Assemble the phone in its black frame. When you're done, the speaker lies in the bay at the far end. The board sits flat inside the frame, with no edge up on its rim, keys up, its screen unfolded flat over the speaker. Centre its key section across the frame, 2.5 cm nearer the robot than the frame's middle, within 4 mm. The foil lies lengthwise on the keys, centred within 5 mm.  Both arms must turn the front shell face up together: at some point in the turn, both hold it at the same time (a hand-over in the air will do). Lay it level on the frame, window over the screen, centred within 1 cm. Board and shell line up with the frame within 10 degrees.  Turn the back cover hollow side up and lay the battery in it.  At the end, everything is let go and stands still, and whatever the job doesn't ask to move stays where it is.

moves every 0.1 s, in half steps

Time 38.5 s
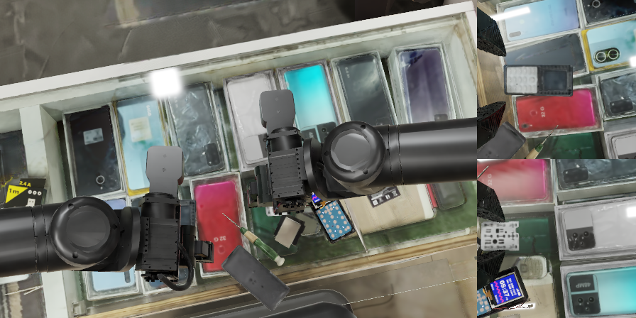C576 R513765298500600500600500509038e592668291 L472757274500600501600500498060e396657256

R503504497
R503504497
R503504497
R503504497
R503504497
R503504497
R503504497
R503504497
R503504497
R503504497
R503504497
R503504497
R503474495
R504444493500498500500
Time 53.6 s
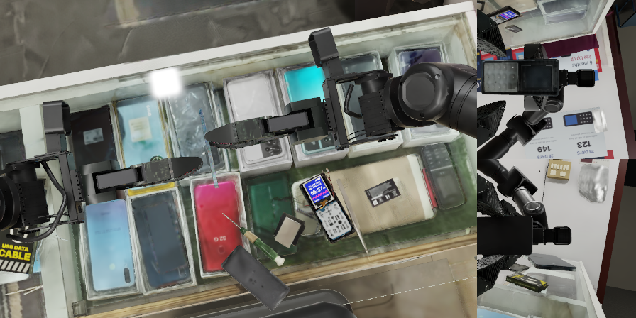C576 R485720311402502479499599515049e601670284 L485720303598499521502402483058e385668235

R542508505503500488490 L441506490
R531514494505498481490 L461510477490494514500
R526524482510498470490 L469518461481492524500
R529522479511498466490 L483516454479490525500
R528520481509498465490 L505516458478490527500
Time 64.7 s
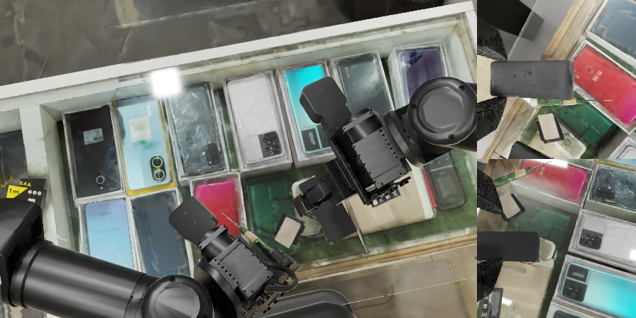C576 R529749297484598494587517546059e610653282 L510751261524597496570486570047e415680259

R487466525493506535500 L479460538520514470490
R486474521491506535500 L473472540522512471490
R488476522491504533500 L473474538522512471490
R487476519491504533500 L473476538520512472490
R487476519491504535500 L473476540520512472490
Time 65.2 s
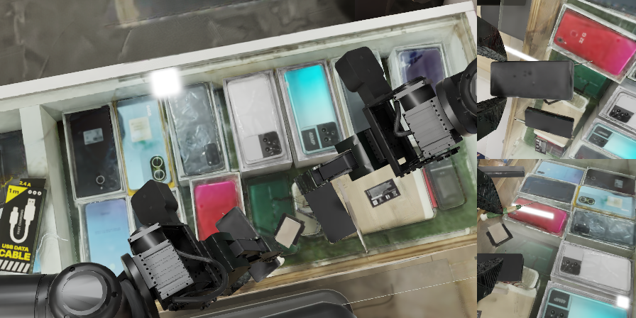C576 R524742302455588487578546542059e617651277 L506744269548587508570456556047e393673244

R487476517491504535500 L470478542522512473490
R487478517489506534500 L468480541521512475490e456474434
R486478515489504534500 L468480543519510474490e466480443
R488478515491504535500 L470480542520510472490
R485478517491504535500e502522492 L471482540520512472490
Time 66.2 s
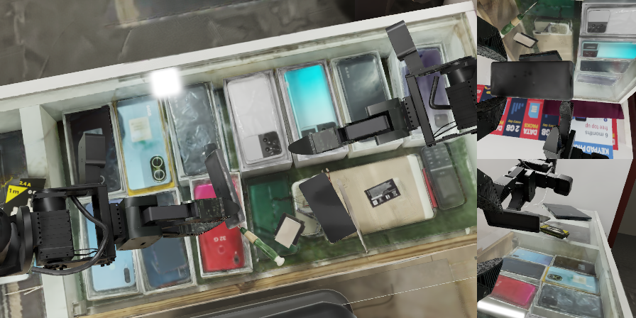C576 R514726310408534478528593525059e617658274 L496730288590540515539408511047e382665229

R480480513489502534500 L474480541522512473490
R478482513491502535500 L476478537520512472490
R460482510491502535500 L476480537520512472490
R448486502490502530500 L478482535519512474490
R459492497493500519500 L487490525510508484490
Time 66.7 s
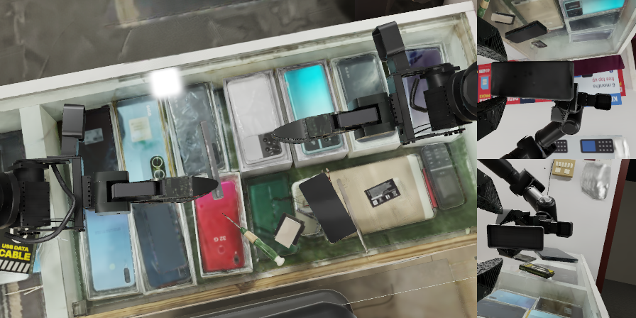C576 R506720313402504478500598518059e610666278 L490724296599514509515401491047e386669236

R467500493496500507500 L493494517506504491490
R466500495 L492492512506504491490
R465498493e490520499 L492492512506504491490
R471498494499500504500e490520499 L495496509503504495490
R477500494 L496496507503502495490
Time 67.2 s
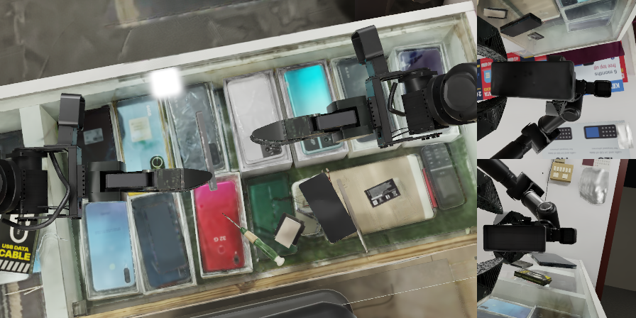C576 R499720312402501479497599517059e608670279 L489723298600506506507401486047e388670239

R481502493 L496496507e506512502
R483502493 L496496507503500497490
R485502496 L498496506503502497490
R485500496 L498496506503502497490
R485500496 L498496506
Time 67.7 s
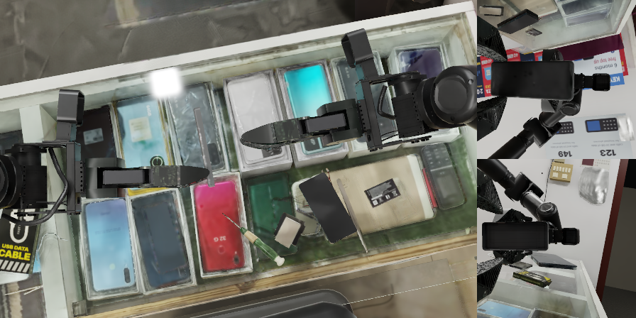C576 R495720311402501479497599516059e607671279 L488722299600503505504401483047e390672240

R488500497 L497496505502502499490
R492500498 L499496504
L499498504
L499498502
hold
R480500497
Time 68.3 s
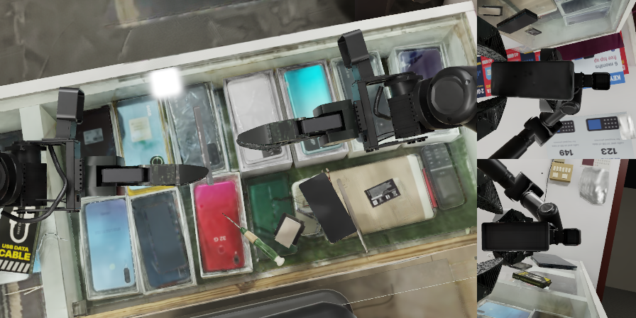C576 R494720311402500479497599516059e606671279 L488722300600502504503402483047e390672241

R468500495
R465496493
R474498495
R480498497
R482500497
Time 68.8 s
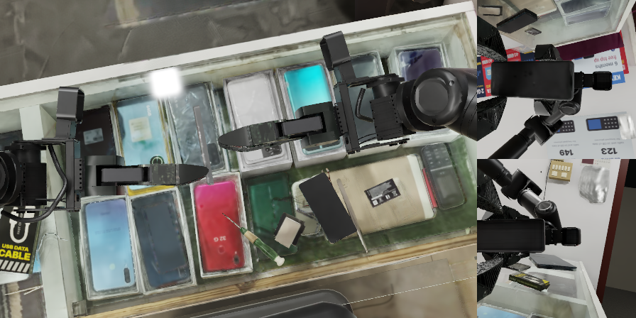C576 R487720310402501479497599516059e603673281 L488722300600502504503402482047e390672241

R484498498
R486500496
R486500498
R486500498
R488498499
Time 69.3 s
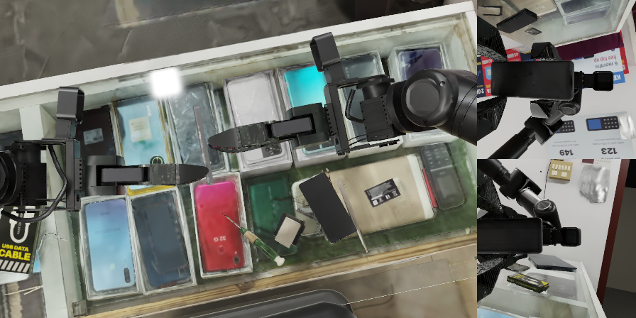C576 R484720309402500479497599516059e602674282 L488722300600502504503402482047e390672241

R494500498
hold
hold
hold
R498500499499500502477
R498500499499500502477
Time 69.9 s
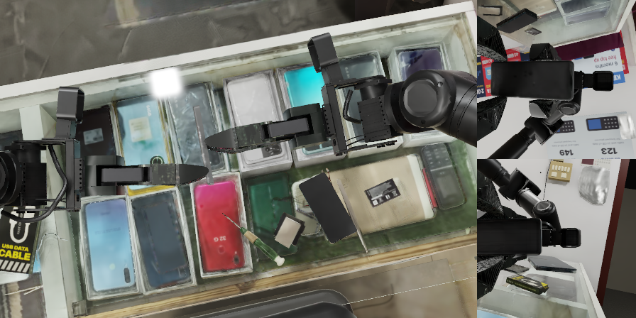C576 R483720309402500479496599516050e601674282 L488722300600502504503402482047e390672241

R500502500500500500482
R500500500500500500490
R500500500500500500490
R500500500500500500490
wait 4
L500500500500498500514
L500500500500498500513
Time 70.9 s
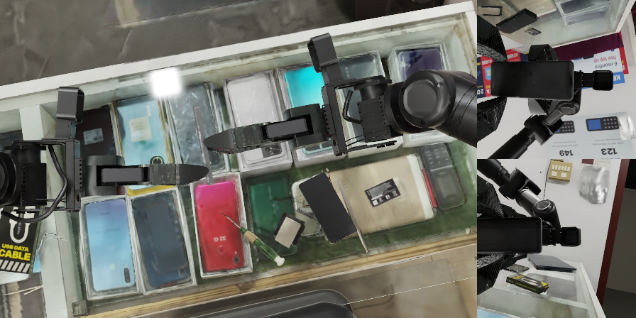C576 R483720309402500479496599516047e601674282 L488722300600503504503402482052e390672241

L500500500499500498510
hold
hold
hold
hold
R523506498502500494490 L471498498
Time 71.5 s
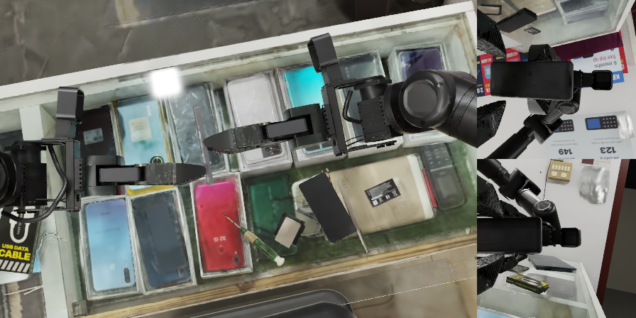C576 R483720309402500479497599516047e602673281 L488721300600501504502402483058e390672240

R545512494506498487490 L443498497
R540524482511494476490 L423500502
R520528470515492469490 L424498504
R506512477512494480490 L453498506
R506512477512494480490 L462498504
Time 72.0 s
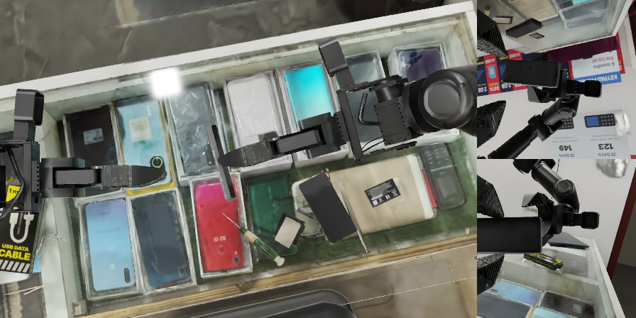C576 R489725304406522475515596525047e608668280 L473721299600501504502401483058e387669238

R508528469514492471490 L456496501
R510526461515490467490 L466498503
R510526461515490467490 L488498505
R509526461517490469490
R507526460517490469490e502498499
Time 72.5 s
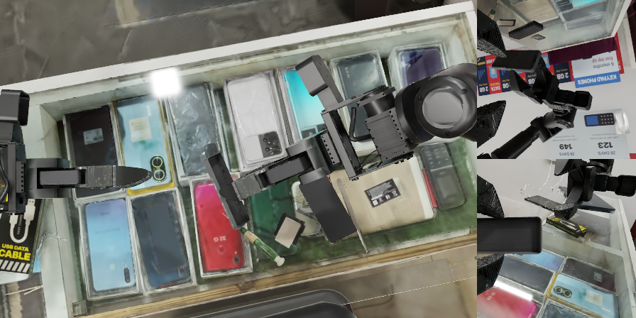C576 R492734295419553474541582540047e609664280 L468721299600502504502401483058e386668237

R509526459515490467490e497500503
R505524460515492469490
R503526457515490469490
R505526458515488467490
R505526458517488467490
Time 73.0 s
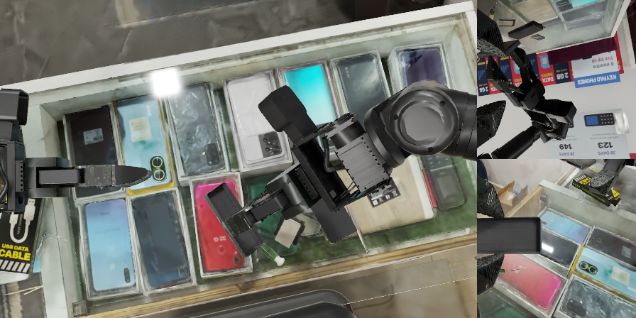C576 R495741286440577477558562553047e607664282 L468721299600502504502401483058e386668237

R503526457517488469490
R503526457515490469490
R503526457515490469490
R502526455515488469490
R502528455515488467490
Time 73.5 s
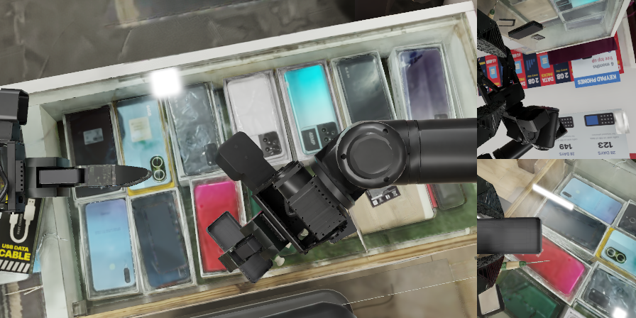C576 R497749276471595488569530566047e594667289 L468721299600502504502401483058e386668237

R502528455515488467490
R502528453513488468490e422534518
R501530457512488472490e426530513
R500532463508492477490
R501528473507494483490
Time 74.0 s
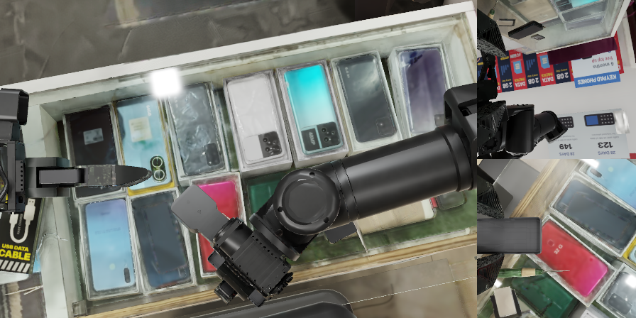C576 R498756267497600498568504573047e577673294 L468721299600502504502401483058e386668237

R500526484505496491490
R500524492e475482514
R501520498e481472518
R502514509
R501512504
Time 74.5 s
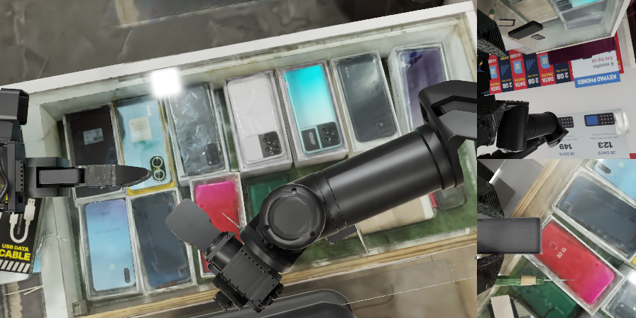C576 R498761265500600499567501574047e572672296 L468721299600502504502401483058e386668237

R502514501501500498490
R501514498e483486508
R500514500e480482511
R502506507
R501502504
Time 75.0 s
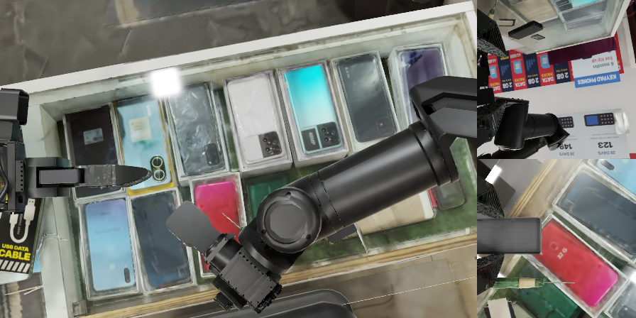C576 R499764265501600499567501574047e570670297 L468721299600502504502401483058e386668237

hold
hold
R499500502502500499514
R499500502502500499511
R500500500500498500508
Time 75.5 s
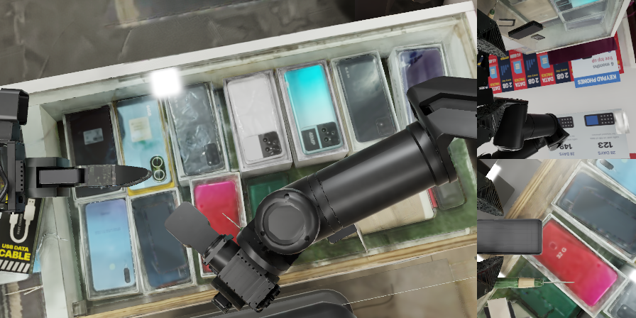C576 R498764265501600499567500574055e570670297 L468721299600502504502401483058e386668237

hold
hold
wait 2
R505466503
R509434505500502500500
R528442520498508499500
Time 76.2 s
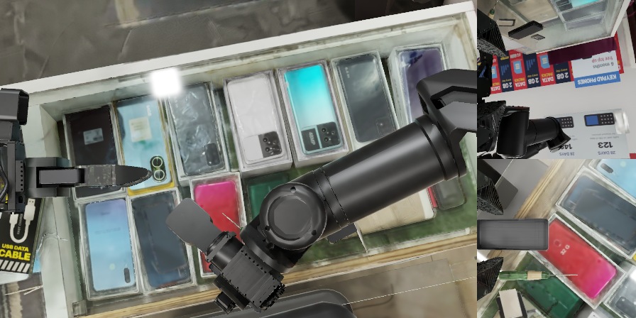C576 R501756265502600499568500574056e573666298 L468721299600502504502401483058e386668238

R550466530496512499500e557452503
R565478536497514497500e567450497
R541486526501508498500
R541496524498508499500
R556502523494510498500
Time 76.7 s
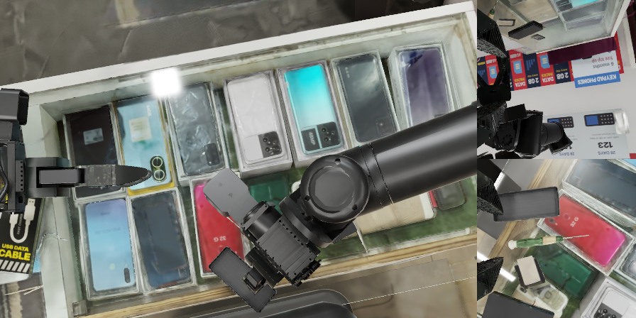C576 R513753272503600495574501567056e585658297 L468721299600502504502401483058e386668238

R569502535497514497500
R544500522499508498500
R544502522499508498500
R555502525497510497500
R569504535495514497500
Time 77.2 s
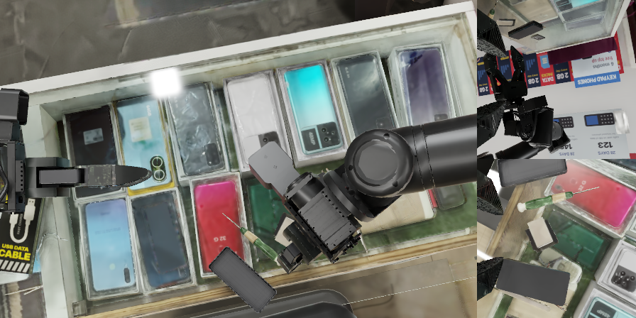C576 R527753278505600492579501561056e597655292 L468721299600502504502401483058e386668238

R543502524496510499500
R545502525499512498500
R555502525497512497500
R567502535497514497500
R543500524499510498500
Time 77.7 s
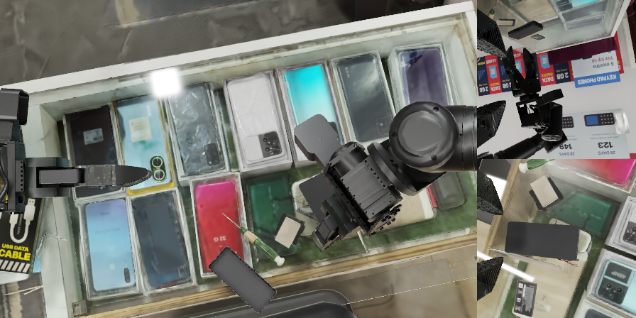C576 R540754285506599489585501553056e607651286 L468721299600502504502401483058e386668238

R545502525497510497500
R555502525494510498500
R561502533497514497500
R544502522499510498500
R535502518499508498500
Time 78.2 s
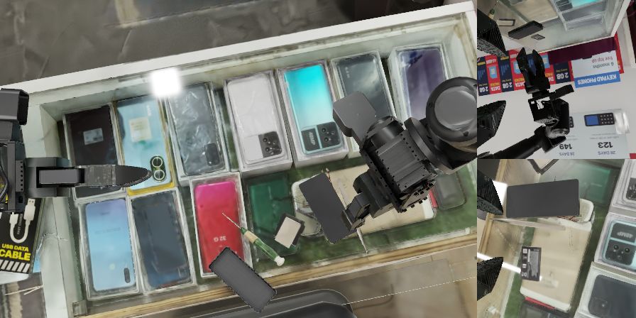C576 R552755291507599486589500545056e612649281 L468721299600502504502401483058e386668238

R533500515498506499500
R531500515498506499500
R525500513
R518500509498504499500
R514500508
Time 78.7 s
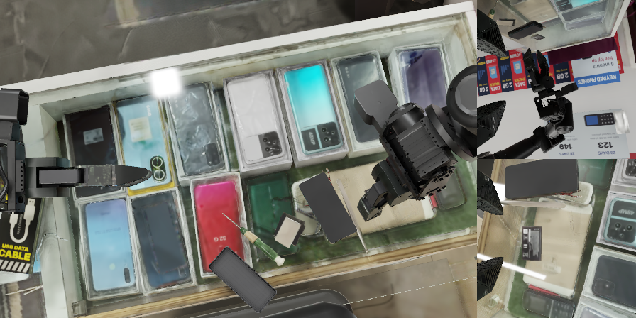C576 R558755294507598484591500542056e614648280 L468721299600502504502401483058e386668238

R513500506498504499500
R513500506
R511500505
R511500505500502500500
R507500504
